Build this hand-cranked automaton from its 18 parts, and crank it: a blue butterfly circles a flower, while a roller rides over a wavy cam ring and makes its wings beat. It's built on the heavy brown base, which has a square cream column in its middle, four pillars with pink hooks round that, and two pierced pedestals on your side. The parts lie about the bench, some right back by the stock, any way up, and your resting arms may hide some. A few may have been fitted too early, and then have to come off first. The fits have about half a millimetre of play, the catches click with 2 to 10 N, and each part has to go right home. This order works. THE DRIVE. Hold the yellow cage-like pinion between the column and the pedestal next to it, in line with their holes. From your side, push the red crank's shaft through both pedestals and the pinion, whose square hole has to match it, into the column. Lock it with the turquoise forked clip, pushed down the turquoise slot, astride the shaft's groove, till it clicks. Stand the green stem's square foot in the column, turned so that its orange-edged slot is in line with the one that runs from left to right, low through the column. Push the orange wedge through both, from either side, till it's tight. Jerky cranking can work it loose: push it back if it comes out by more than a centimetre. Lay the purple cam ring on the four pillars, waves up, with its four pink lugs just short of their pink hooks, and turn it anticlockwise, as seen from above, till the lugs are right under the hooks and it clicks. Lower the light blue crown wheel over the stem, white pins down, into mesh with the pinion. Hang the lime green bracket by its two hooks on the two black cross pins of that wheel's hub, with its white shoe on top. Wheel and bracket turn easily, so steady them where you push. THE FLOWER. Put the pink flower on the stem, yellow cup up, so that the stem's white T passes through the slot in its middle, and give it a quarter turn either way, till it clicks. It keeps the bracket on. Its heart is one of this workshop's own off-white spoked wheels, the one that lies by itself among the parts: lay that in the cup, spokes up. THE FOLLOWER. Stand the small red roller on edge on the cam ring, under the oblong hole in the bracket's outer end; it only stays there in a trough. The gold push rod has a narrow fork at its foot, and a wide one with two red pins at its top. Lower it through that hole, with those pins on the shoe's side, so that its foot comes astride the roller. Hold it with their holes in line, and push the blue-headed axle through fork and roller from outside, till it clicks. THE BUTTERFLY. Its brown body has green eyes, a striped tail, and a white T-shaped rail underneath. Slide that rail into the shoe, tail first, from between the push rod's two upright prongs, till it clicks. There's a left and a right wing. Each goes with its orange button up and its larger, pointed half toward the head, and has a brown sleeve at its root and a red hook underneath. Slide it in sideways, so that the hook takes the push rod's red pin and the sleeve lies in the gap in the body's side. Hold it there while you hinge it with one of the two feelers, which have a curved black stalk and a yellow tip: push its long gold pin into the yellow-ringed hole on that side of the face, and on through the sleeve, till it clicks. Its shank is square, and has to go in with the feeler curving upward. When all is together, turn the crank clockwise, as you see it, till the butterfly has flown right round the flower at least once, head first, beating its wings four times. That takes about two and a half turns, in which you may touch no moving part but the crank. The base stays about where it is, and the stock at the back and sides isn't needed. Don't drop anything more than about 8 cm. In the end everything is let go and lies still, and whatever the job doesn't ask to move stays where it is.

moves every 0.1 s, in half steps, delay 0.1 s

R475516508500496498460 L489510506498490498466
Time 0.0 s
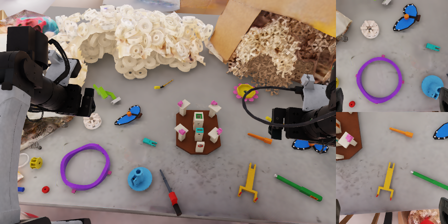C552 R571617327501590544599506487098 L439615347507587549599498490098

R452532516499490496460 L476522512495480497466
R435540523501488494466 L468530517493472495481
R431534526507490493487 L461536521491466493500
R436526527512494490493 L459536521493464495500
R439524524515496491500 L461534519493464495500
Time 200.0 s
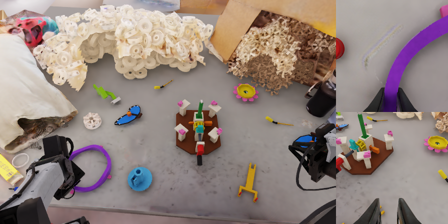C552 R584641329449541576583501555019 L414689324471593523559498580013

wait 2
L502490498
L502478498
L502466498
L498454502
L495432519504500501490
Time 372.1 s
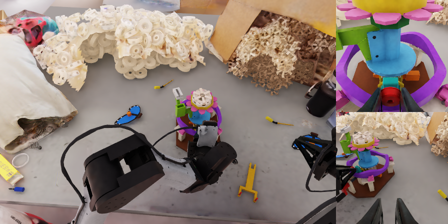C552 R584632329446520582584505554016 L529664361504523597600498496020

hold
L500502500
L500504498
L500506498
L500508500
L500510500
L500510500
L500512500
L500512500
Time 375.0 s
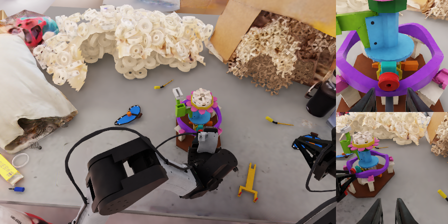C552 R584632329446521582584506554029 L529668356505524597600499495032

R456550505457492507516 L490458455500500500500
R454558502448494507500 L490446453500500502500
R459564497446498505500 L486432462501508516495
R465562496445500501500 L481426469501514528495
R468564493443504499500 L476424476503520540500
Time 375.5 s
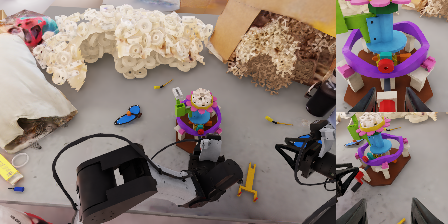C552 R574641331439538569579525556044 L529661348508525597600503491028

R470564491443506497500 L478424475502524546500
R474564488444510493500 L481430473500528551500
R480564487444514491500 L483436468500530551500
R484562487445518489500 L479442469501532553500
R487560486447520487500 L476446467501532553500
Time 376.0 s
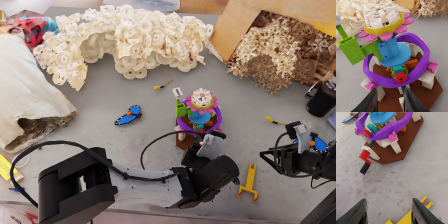C552 R566651329440560553580542544044 L525649344514525596594528479028

R493558485448524482500 L474448468503534552500
R498554486452526480500 L474448466503534552500
R504550487456528477500 L472452466505534552500
R508546488462530476500 L472454466505534552500
R513538492468530477500 L470460465507534552500
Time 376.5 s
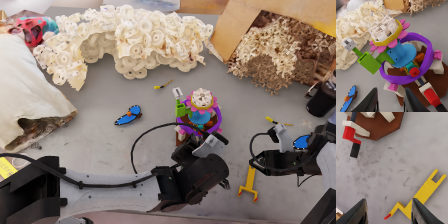C552 R562661327451579537587544522044 L520640338523528593578553466028

R515532493474528478500 L468462465507536552500
R517526495478528477500 L465466463509536551500
R516524497482526477500 L466466465509536551500
R516522497484526476500 L465470463510536549500
R518520499486526476500 L463474464510536549500
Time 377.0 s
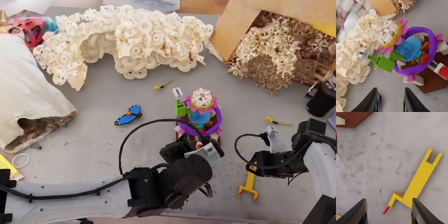C552 R561666326464589529593537504044 L513633332531530590553573457028

R520518501488528476500 L462478464512536549500
R520516501490528475500 L462480464512536549500
R521514503492528475500 L463482464514536548500
R521512505494528475500 L463486464514536548500
R521510507496530474500 L462490464516538546500
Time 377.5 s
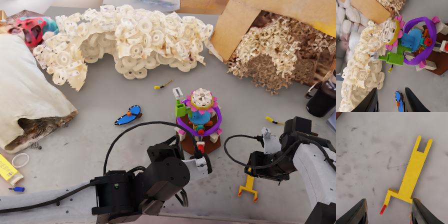C552 R562669325477594524596526490044 L505629327539532586524587457028

R523508506498530474500 L460492464516538546500
R523506506500532474500 L460494464518538546500
R526504508502532473500 L463496464517538544500
R526502510504532473500 L463502464520538545500
R526500512506532473500 L463504464520538545500
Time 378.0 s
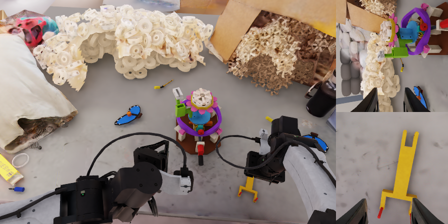C552 R562672324492597522596514475044 L497628321547533582494594466028

R527506514508528476500 L464506466521536541500
R527512516509522480500 L468506467518534537500
R525514516507518483500 L475510472515530532500
R523512518508512487500 L482506477513526526500
R520514521508508488500 L487510480510522523500
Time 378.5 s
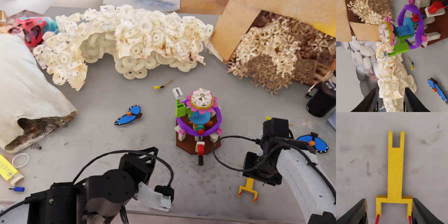C552 R564674325502597523594506465044 L490628317553534578471593479028

R519520519507506491500 L487508480509520519500
R519522517505506491500 L487504480509518515500
R519522517505506491500 L487502480508518513500
R519518517505506491500 L489500484508516511500
R519512515505504491500 L492500487505512507500
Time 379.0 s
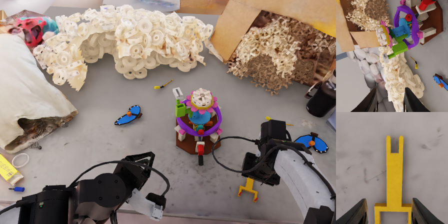C552 R565677326503597523593506464044 L488629315556535575460591487028

R516508513505504491500 L496500488503510504500
R516504511505504493500 L498498490500508502500
R516506510503504493500 L498498490500508500500
R515504508503504493500 L499496492500508498500
R513504508503504493500 L499494492500506498500
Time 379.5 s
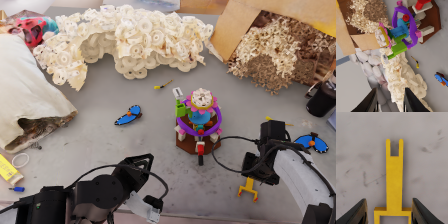C552 R565677327503597524593506464044 L487630314557535574457590490028

R513504506503504493500 L499496496
R509504505501504496500
R507502503
R502500502
L500496500
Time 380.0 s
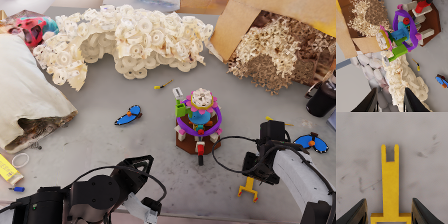C552 R567678328506597525593504463044 L487630313558536573457590490028

L500496500
L498496502
R503512504 L498496502
R503524508 L498496502
R504536510 L500496500
R504536510 L500496500
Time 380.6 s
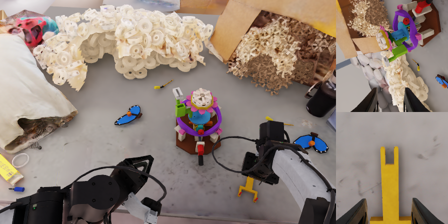C552 R567681328506597524593503463044 L487630313558536573457590490028

R504524510 L500496500
R506516511 L498496502
R506514511 L498496502
R505514507 L498496500
R503514506 L500496500
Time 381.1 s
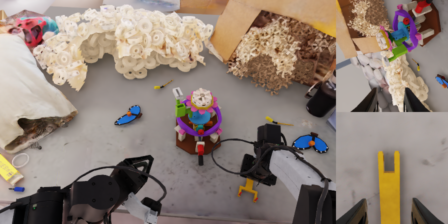C552 R567685329507597525593503462044 L487630313558536573457590490028

R503514506
R503516506
R503516504
R502512502
R502506502
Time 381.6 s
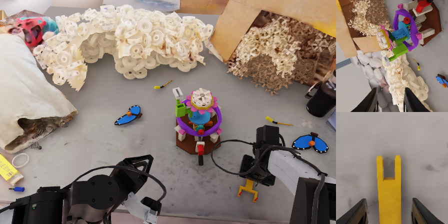C552 R567688330507597525593503462044 L487630313558536573457590490028

R502504502
hold
hold
hold
hold
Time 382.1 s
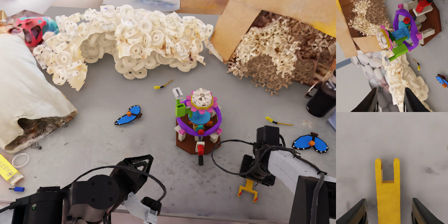C552 R568688330507597525592503462044 L487630313558536573457590490028

hold
R498500500500498500460
R498500500500500500460
R498500500500500500476
R498500500500500500480
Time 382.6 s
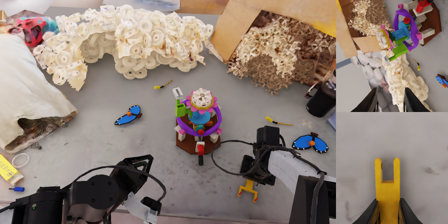C552 R568688330507597525593503463020 L487630313558536573457590490028

R498500500500500500480
R498500500500500500480
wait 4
R500486500
R500472500
R498458500
R498442502
R489420520506496501490
R477406534509492505490
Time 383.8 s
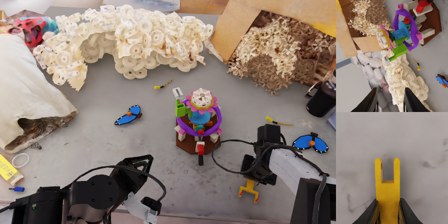C552 R568684330506597523593503463020 L487630313558536573457590490027

R475418533507490505490
R463422531505486507490
R454424526504484510490
R444418532504482512490
R458434525504486510490
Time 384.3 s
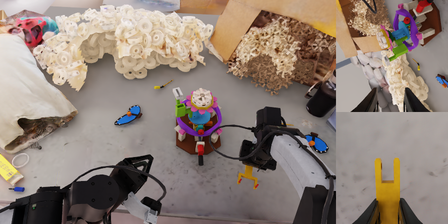C552 R562670338502596528595507470020 L487630313558536573457590490027

R453440520502486512490
R446444515500484512490
R435434521502478514490
R448444519504484512490
R447446513502484514490
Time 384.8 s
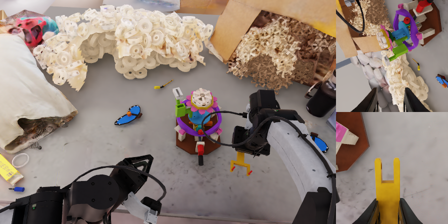C552 R553659343493595531597514480020 L487630313558536573457590490027

R440446508500480514490
R425436513501476516490
R441446510502480514490
R438448504502480514490
R435450499500478514490
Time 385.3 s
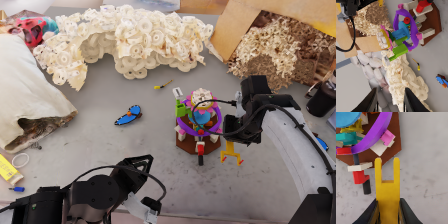C552 R543651345483594531597521490020 L487630313558536573457590490027

R419440503503474516490
R436450503504480513490
R435452497503480516490
R430454492501476516490
R414444494503472518490
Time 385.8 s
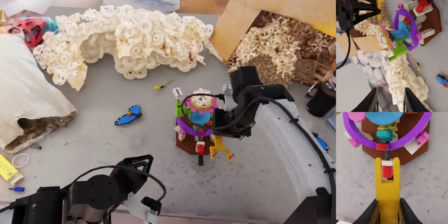C552 R531644346473592529596528502020 L487630313558536573457590490027

R430454495505478515490
R429460490503476516490 L524502500
R425462486501476518490 L547504500
R411454487501470520490 L565506501
R429460490503476518490 L551506502
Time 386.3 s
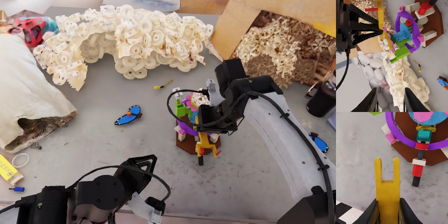C552 R517638344461589524592536517020 L492631313558537573456589490027

R435470489503478516490 L530498507
R441480486503480516490 L513492508501498494500
R435480487503478516490 L512494510
R438480490503480516490 L510498509
R447480497504482513490 L510504509
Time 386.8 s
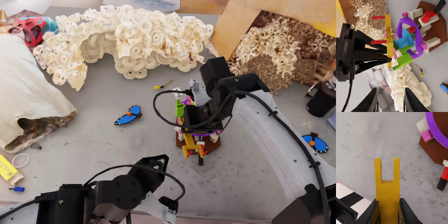C552 R507637341453586518587542526020 L496630314558535573459590490027

R456476501506486513490 L511508504
R464474502508488513490 L511510502
R472472505508490511490 L511512506
R479474506508492509490 L512514510
R483474505507494507490 L512516510
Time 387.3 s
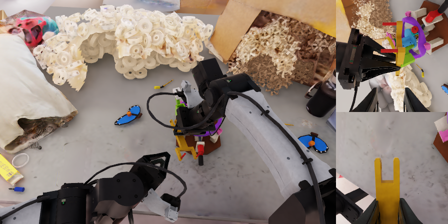C552 R503637341450585516585545529020 L498629316558534574460591490027

R484476503507494507490 L513518508499502506500
R484476503507494507490 L516520510499502506500
R484476503507494507490 L513520508499502506500
R486478502507496507490 L509518507501504506500
R490484504505496505490 L506516501501504506500
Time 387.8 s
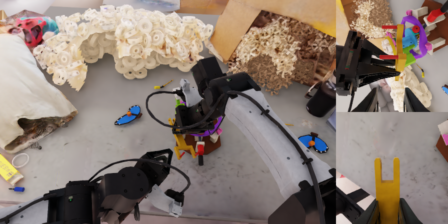C552 R501635341448584516583546532020 L499630317558534574460591489027

R496492501 L504518499501504506500
R498494500 L504522499499504508500
L502522500499504508500
L502522500499502508500
L500518500499502506500
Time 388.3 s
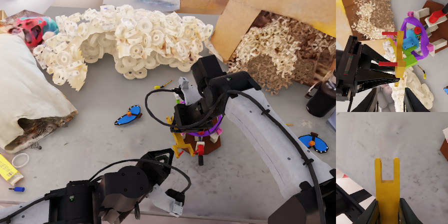C552 R501634341446583517582547533021 L500631317558534574459591490027

L500510500
L500504500
hold
hold
L501504506
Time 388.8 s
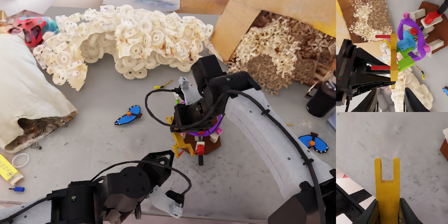C552 R501634341446583517582547533021 L500632317559535573458590490027

L504508512
L507510517
L511510516
L512506512
L514502510
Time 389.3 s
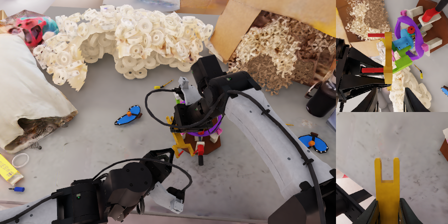C552 R501634341446583517582547533021 L500634320557537574456589489027

L512498508
L512498508
L509500507
L509500507
L509500507
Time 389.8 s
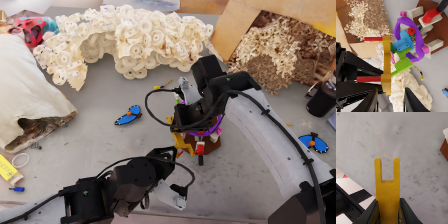C552 R501634341446583517582547533021 L502636322557537573456589489027

L507498507
L509498507
L507500507
L509500507
L507500507
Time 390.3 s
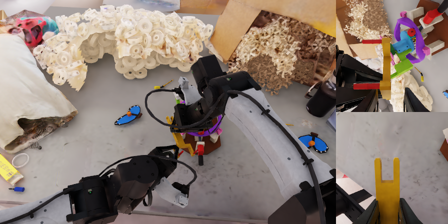C552 R501634341446583517582547533021 L503636324557537573456589489027

L507500505
L505498503
hold
hold
L502498500500500500472
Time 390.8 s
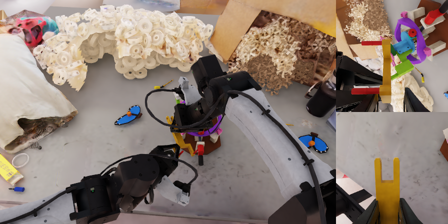C552 R501634341446583517582547533021 L504636324557537573456589490027

L502500500500500500472
L500500500500500502489
L500504500498500502492
L500504500498500502492
L500504500498500502492
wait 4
R500500500500502500520
R500500500500502500520
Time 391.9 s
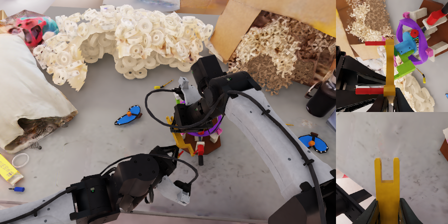C552 R501634341446583517582547533022 L504636324558536573457590490009

R500500500500502500517
L500488500
R502504500 L502480500503500491492
R502504500 L502480502505500491492
R502504500 L502480502503500491492
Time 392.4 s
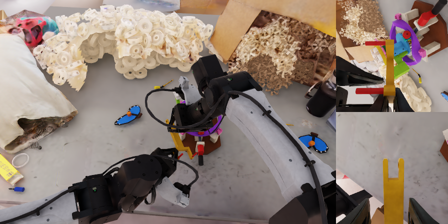C552 R501633341446582518582547533039 L504639324557540572453588489009

L502484502503500493492
L504486501
L504488501
L502490500
L502494500
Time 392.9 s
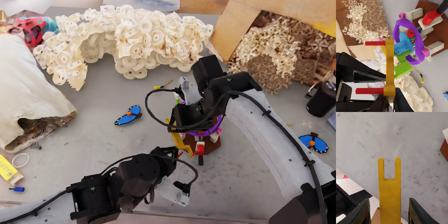C552 R501634341446582517582547533039 L504637324558537573455589490009

hold
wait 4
R506492499
R514484498
R519472493
R523458492
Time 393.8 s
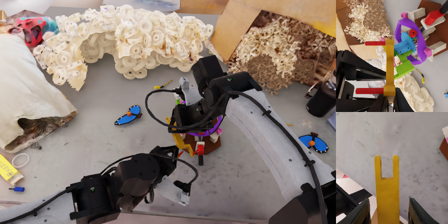C552 R502633341447583516583546532039 L504636324558537573456589490009

R525448492
R526446487
R526448484
R525448480
R538464498507494507500
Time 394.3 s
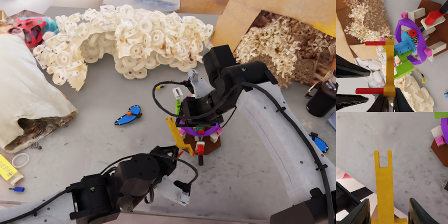C552 R507625340448583519583545531039 L504636324558537573456589490009

R554482517514492514500
R566502533523490516500 L484502499491498495492
R563514540530486519500 L467504499482498491492
R550514542536482518500 L457504497474498488492
R548510543543480517500 L459506495467498487492
